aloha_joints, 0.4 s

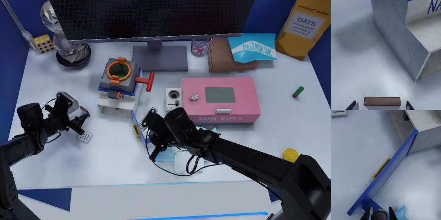R joints 44 98 60 -5 -8 -11, 323 28 80, 40 59 -70, 83 -56 0, 17. L joints 14 106 49 15 41 31, 439 278 40, 68 -54 -50, -63 -78 -1, 48. Camera 7 20 851, 46 -5 -89, -6 -100 2
[0.241, 1.851, 0.860, 0.270, 0.724, 0.549, 0.55, 0.771, 1.711, 1.040, -0.086, -0.147, -0.185, 0.19]

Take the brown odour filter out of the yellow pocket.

[0.300, 1.707, 0.860, 0.028, 0.748, 0.693, 0.62, 0.771, 1.711, 1.040, -0.086, -0.147, -0.185, 0.02]
